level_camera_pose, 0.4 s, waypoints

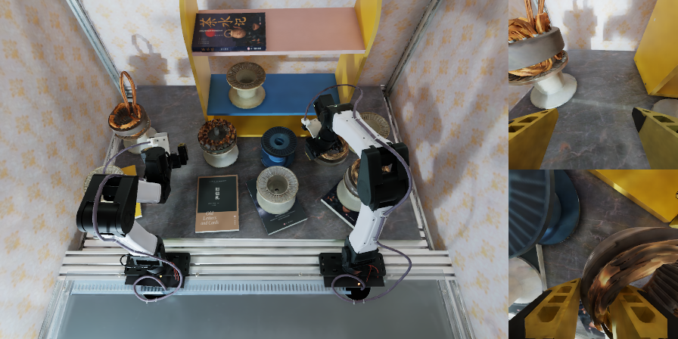R 209 860 540, -7 99 11, 89 1 46, 30. L -327 860 568, -14 38 91, 99 1 15, 93. Camera 949, -1 87 48, 100 1 0
R552715385493599511589501546030 L418715392486538591599501515093

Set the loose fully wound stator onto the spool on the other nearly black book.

R544696377492599512586501551000
